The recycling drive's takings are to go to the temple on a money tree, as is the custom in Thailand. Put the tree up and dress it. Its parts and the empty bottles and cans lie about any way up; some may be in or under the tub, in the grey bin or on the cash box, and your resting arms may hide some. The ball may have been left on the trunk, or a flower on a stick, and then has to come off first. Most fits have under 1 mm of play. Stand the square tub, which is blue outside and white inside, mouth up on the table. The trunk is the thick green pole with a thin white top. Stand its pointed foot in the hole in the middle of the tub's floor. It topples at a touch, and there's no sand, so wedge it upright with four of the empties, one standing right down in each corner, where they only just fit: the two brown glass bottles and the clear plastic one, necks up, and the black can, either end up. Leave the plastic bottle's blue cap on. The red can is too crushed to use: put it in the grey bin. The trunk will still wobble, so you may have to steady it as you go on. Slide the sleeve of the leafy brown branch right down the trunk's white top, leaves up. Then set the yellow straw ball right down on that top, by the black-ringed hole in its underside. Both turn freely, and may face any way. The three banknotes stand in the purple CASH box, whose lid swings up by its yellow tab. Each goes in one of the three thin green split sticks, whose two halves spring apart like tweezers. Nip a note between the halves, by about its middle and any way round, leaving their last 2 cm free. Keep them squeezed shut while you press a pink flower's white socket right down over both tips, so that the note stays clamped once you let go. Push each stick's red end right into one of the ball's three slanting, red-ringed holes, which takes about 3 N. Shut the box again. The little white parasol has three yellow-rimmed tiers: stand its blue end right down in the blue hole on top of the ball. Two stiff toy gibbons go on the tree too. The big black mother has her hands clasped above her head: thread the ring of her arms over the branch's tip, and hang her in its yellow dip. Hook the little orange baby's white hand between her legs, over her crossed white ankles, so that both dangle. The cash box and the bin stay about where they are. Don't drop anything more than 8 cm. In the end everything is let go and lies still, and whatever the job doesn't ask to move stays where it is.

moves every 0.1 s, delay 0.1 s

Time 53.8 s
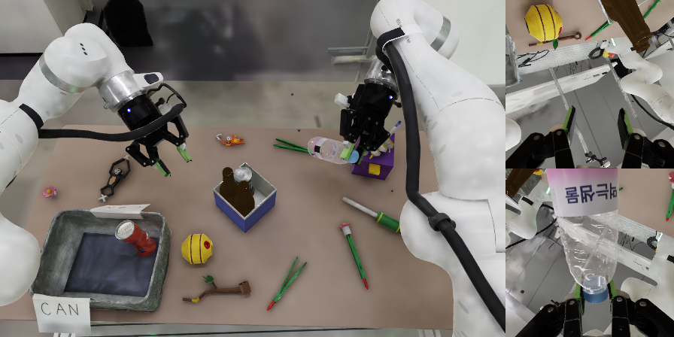C559 R553672358460546421584553488030e586627302 L460672350558551437581454537055e403614281

R467493501490505496490 L484497496513501500500
R467495502490505496490 L484495494513501500500
R467494501488505495490 L482497495513502500500
R469494502489504496490 L484497496511502501500
R470496502489504496490 L483496495512502501500
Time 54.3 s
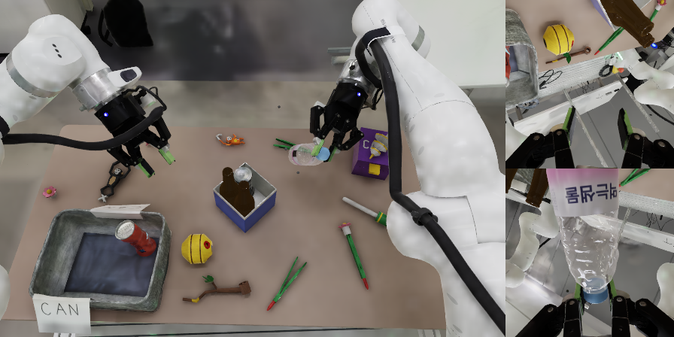C559 R537670358456534417586543473030e583632306 L452669349557564448581447524055e401608269

R468494501487505495490 L483496496514503501500
R472495501489503496490 L485496495512502501500
R471498502488502495490 L483495494512503501500
R469496502486503493490 L480497496515504502500
R475495501489503497490 L484497496511502502500
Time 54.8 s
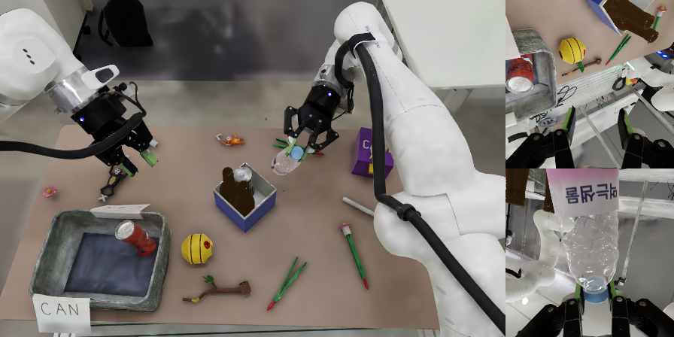C559 R521669358453518413588524458030e580639310 L443666347553577463583445505055e400604255

R476498501490502496490 L483494494511502502500
R473496501486503493490 L481496497515505502500
R467496502484503494490 L475494495518505504500
R473500502486502494490 L475490490518505504500
R485498502491501496490 L475493493517506505500
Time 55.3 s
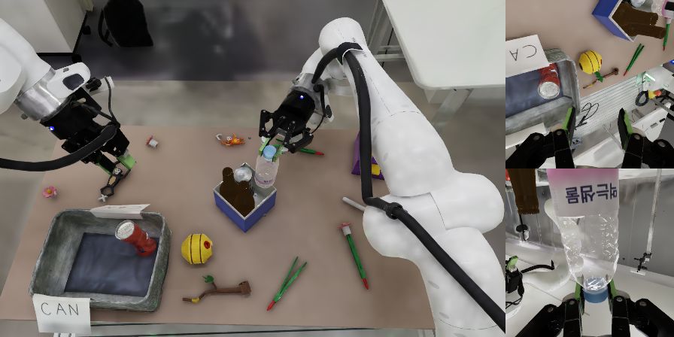C559 R507669358451502413587504451030e578645313 L432661344547587482586451485055e398602238

R490495501495501498490 L475495496516506505500
R495497500 L475493495516506506500
R497498500 L475492494517505506500
R498499500 L478493494515505507500
L482496495512505506500
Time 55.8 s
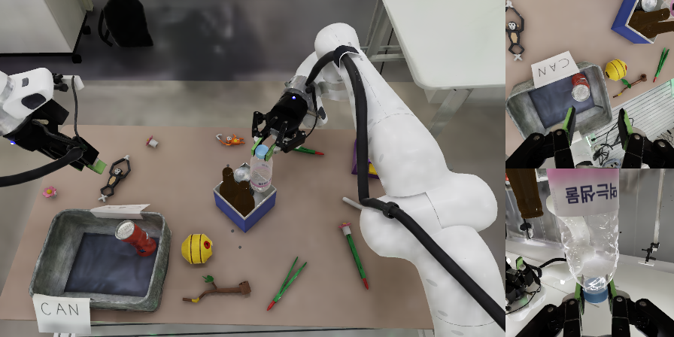C559 R505668358451499413587500451030e577647314 L420656341536593504587467464055e397604221

L485498497509504505500
L491499499506502502500
L492498498505502502500
L492498499505502503500
L491498499505502504500
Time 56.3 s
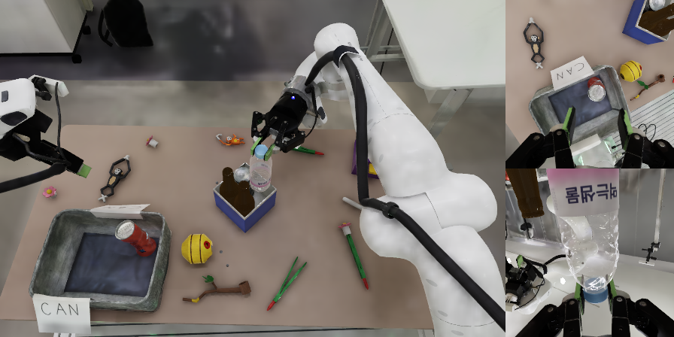C559 R505668358450499413587500450030e577647314 L415655340531594513587477456055e397606213

L492498498504502503500
L493498498504502503500
L492499499505502503500
L493499498505501502500
L496500499
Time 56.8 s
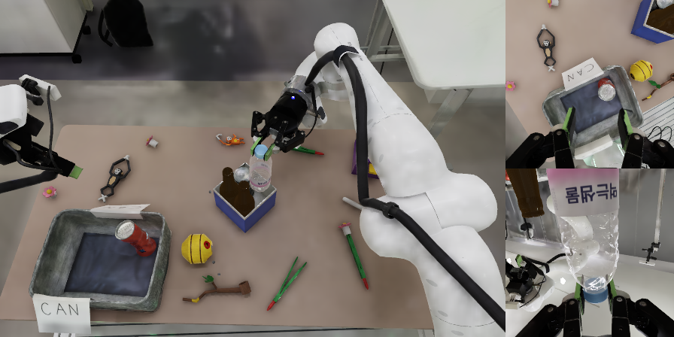C559 R505668358450499413587500450030e577647314 L411653339528594520586484452055e396607209

hold
hold
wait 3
R501507501499500500490
R502514501498500500490
R502518501
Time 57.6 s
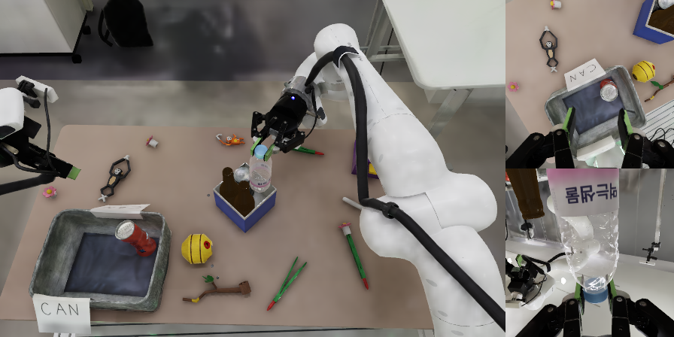C559 R505670358450498413587499450030e577647314 L411654339528594520586485452055e397608207

R502516501
R501514500
R501516500
R501524500
R501530500
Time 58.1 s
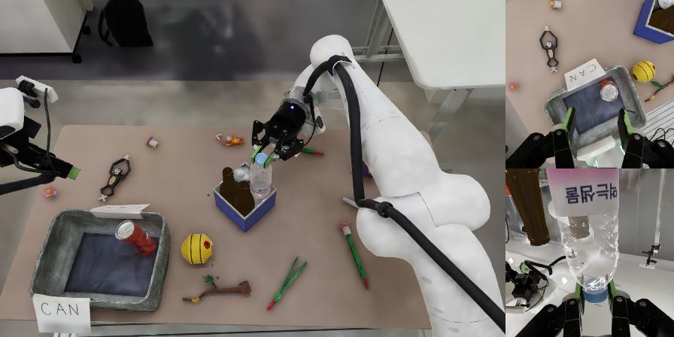C559 R505679358450498413587499450030e576651315 L411654339528594520586485452055e397608207

R501530500
R501525500
R501519500
R501511500
R501510501
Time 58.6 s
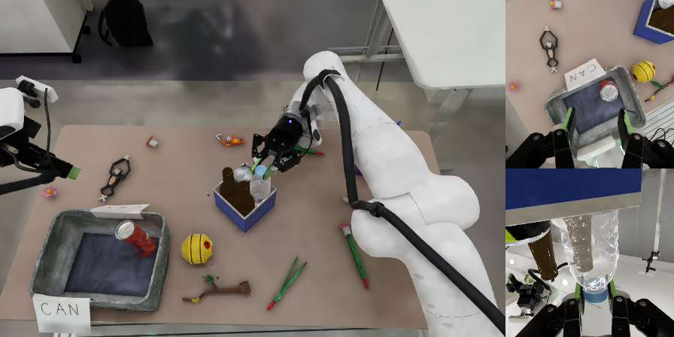C559 R505691358450498413587499450030e575655317 L411654339528594520586485452055e397608207

R501510501
R501512501
R501510500
R501506500
R501505500
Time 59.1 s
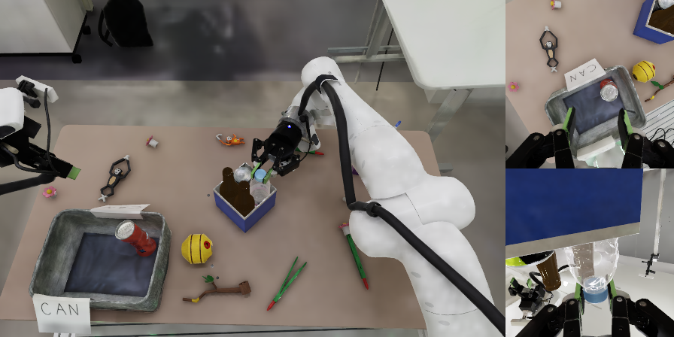C559 R505695358450498413587499450030e575658318 L411654339528594520586485452055e397608207

R501507501
R501509500
R501506500
R501502500
R501502501
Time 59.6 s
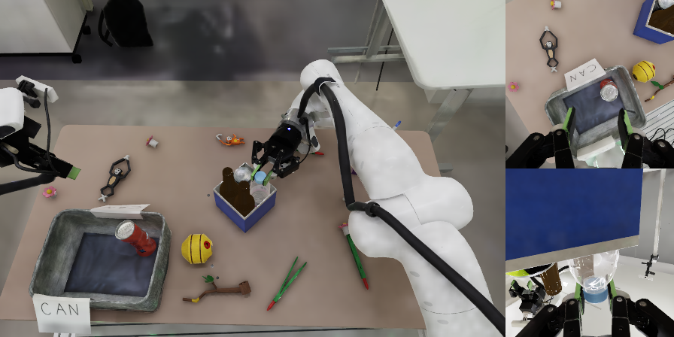C559 R505697358450497413587499450030e575659318 L411654339528594520586485452055e397608207

R501502501
R501502500
hold
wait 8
R500501500500500500524
R500501501500500500524
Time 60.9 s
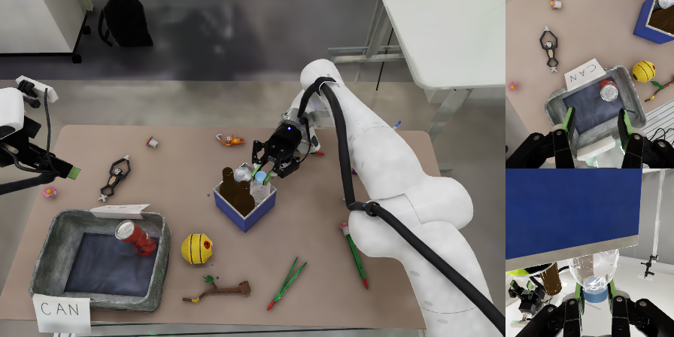C559 R505697358450498413587499450030e575659318 L411654339528594520586485452055e397608207

R500501501500500500524
R500497500500500500517
R500495500500500500508
R500495500
R503491506
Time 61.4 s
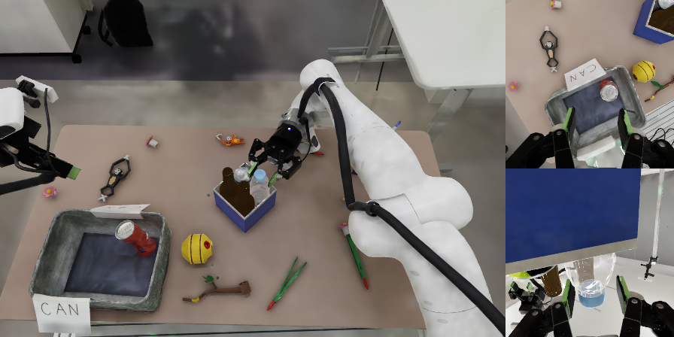C559 R505698358450499413587499450054e576660319 L411654339528594520586485452055e397608207

R507486511
R511479518
R512477520
R510486512503497501500
R509496502507495501500
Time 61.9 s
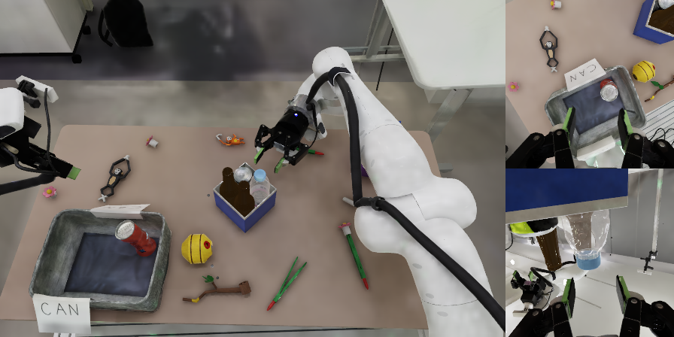C559 R510689366451499413587501451054e580663321 L411654339528594520586485452055e397608207

R513503495513493501500
R519502494516492502500
R525501495517490501500
R524501495516490502500
R525504495516489502500
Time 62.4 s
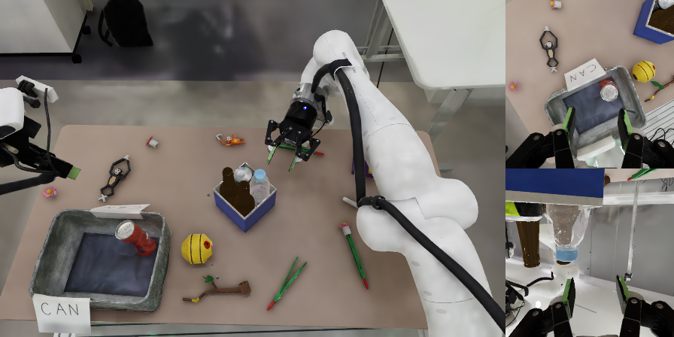C559 R519690364462518409592514464054e581664322 L411654339528594520586485452055e397608207

R527504494515489502500
R529503494515488502500
R529504493515488502500
R530505493514488501500
R530506492514488502500
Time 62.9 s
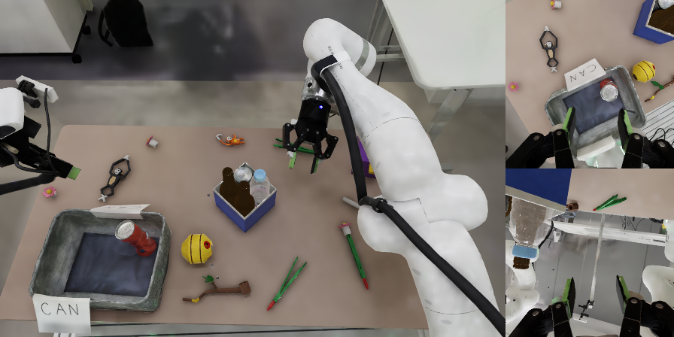C559 R535692361481544412596525492054e578652316 L411654339528594520586485452055e397608207

R531508492513487502500
R532509492513487501500
R532509493513486501500
R532510493513486502500
R533512492512486501500
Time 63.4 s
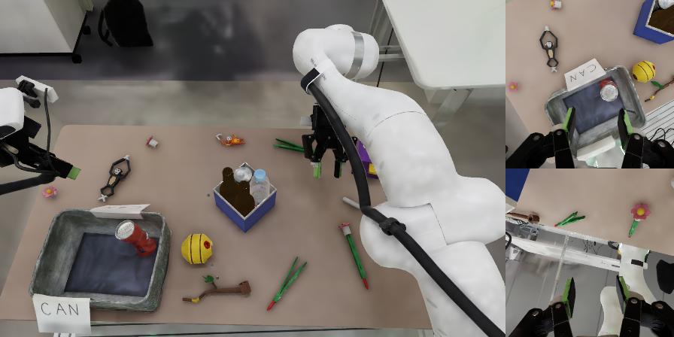C559 R551696359500564423594527523054e574634303 L411654339528594520586485452055e397608207

R532513492512486501500
R531515492511485500500
R530515493511485500500
R530517493511484500500
R530518494511484499500
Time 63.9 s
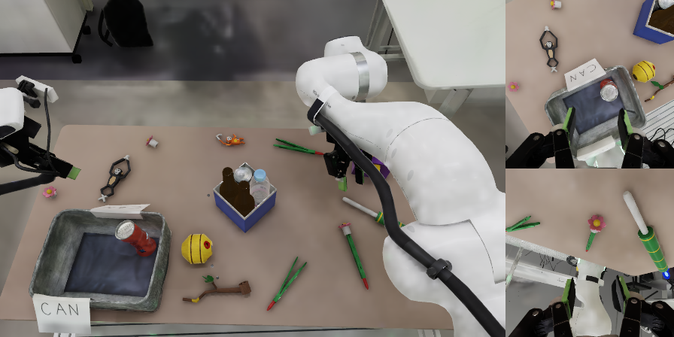C559 R567703357519578440583521552054e577619288 L411654339528594520586485452055e397608207

R528520493510485499500
R527523494509484499500
R523523495508485498500
R519520496508488498500
R513515498506490499500
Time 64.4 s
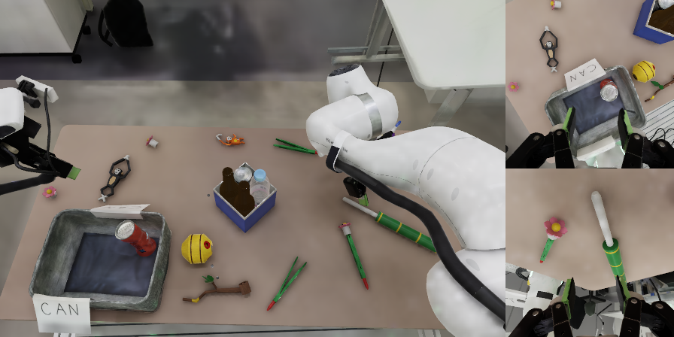C559 R579713354534584458567510573054e583610277 L411654339528594520586485452055e397608207

R508507499503495500500
R506507499502496499500
R504508500503495499500
R506510499503495499500
R505507498503496500500
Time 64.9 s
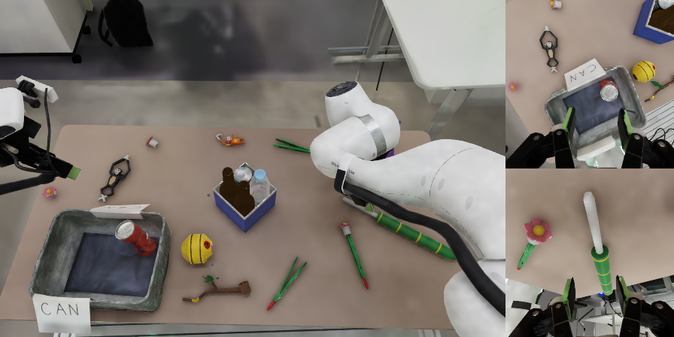C559 R583718354539586467559504581054e587608273 L411654339528594520586485452055e397608207

R505504500502497500500
R504505499502497499500
R503506499502497499500
R503506500503496499500
R502503499
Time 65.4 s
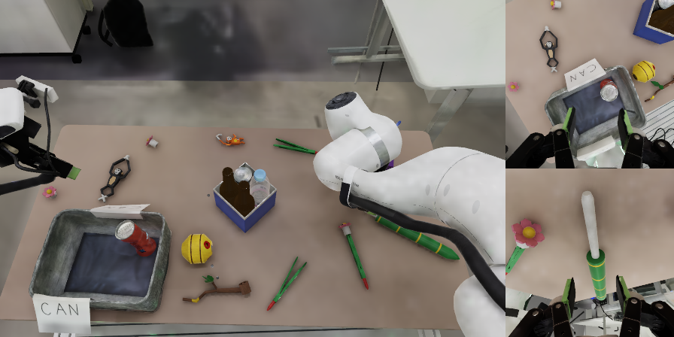C559 R585722354543586473553500585054e588607271 L411654339528594520586485452055e397608207

hold
hold
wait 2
R504507498
R507514496
R512522494
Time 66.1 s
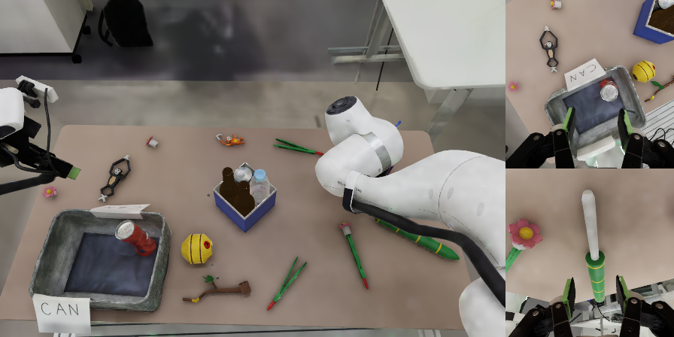C559 R586723353543587474552500585054e589607271 L411654339528594520586485452055e397608207

R513525494
R511521494
R508518495
R506512497
R506511498
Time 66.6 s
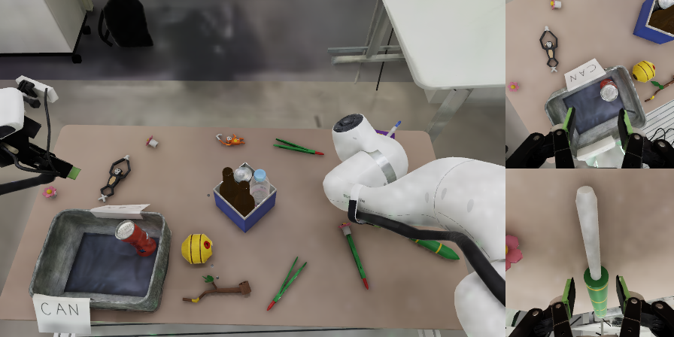C559 R592734349543587474552500585054e589607272 L411654339528594520586485452055e397608207

R504506499500500500460
R502503500500500500460
R500500501500500500460
R500500501500500500460
R500501501500500500467
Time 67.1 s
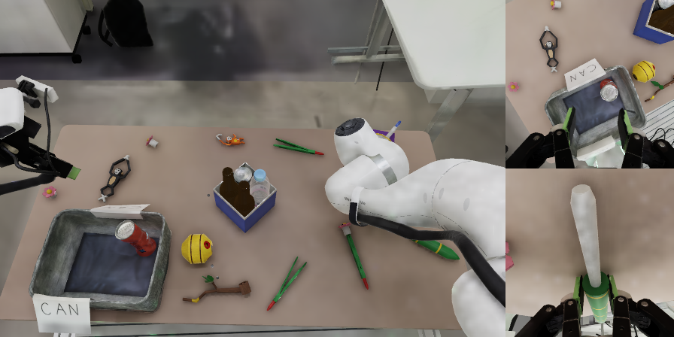C559 R593736349543587474553500585031e588607273 L411654339528594520586485452055e397608207

R500501500500500500471
R500501500500500500471
R500501500500500500471
R500487500
R500474500
R493460500498498503490
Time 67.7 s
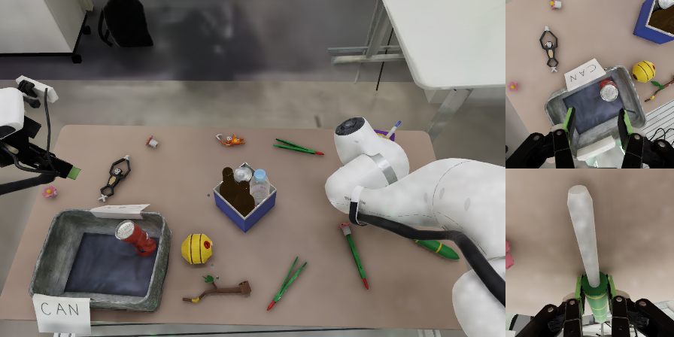C559 R593732350543587474553499585030e590607272 L411654339528594520586485452055e397608207

R487459500496497506490
R478464501493495509490
R474468502491494511490
R469468503491493514490
R469468503491493515490
